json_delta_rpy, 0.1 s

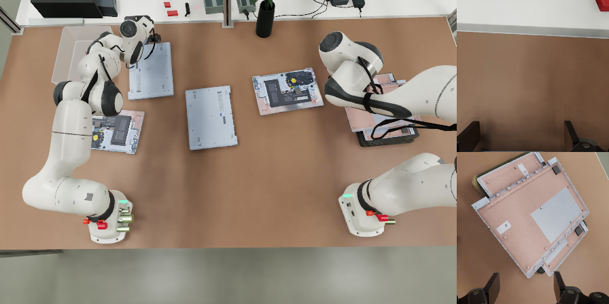R 376 -472 271, -1 -56 -83, -49 -72 49, 62. L 882 434 8, 50 4 -86, 9 -100 0, 89. Camera -151 20 1221, 31 0 -95, -3 -100 -1

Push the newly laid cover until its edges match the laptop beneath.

{"right": {"grip": 0.70}, "left": {"position": {"x": -2.1, "y": -0.1, "z": 0.3}, "grip": 0.99}}
